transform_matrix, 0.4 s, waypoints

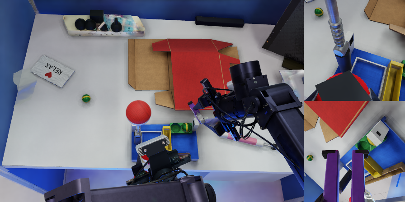R 297 -163 177, 22 46 -86, -71 -53 -47, 41. L 212 -33 105, 78 33 -52, 39 -92 1, 51. Camera 6 4 868, 43 -5 -90, -1 -100 5
right matrix: 0.671 -0.707 0.225 0.297 -0.713 -0.532 0.457 -0.163 -0.203 -0.466 -0.861 0.177; gripper: 0.041
left matrix: 0.479 0.394 0.784 0.212 0.213 -0.919 0.332 -0.033 0.851 0.008 -0.525 0.105; gripper: 0.051

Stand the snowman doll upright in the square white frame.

right matrix: 0.793 -0.531 0.300 0.300 -0.608 -0.654 0.449 -0.168 -0.043 -0.538 -0.842 0.186; gripper: 0.024
left matrix: 0.396 0.371 0.840 0.259 0.161 -0.929 0.334 -0.050 0.904 0.003 -0.427 0.098; gripper: 0.035
